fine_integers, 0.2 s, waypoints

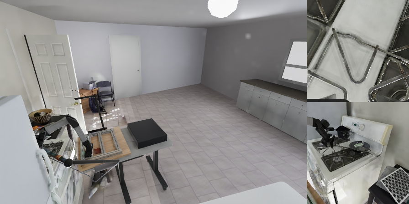R 383 133 59, 45 5 -89, 40 -90 15, 74. Camera -344 1457 1047, -23 -90 -38, -97 25 0
38312,13260,5876,29268,6690,7210,7400

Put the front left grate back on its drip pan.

38564,13217,5298,29352,6807,6989,7370
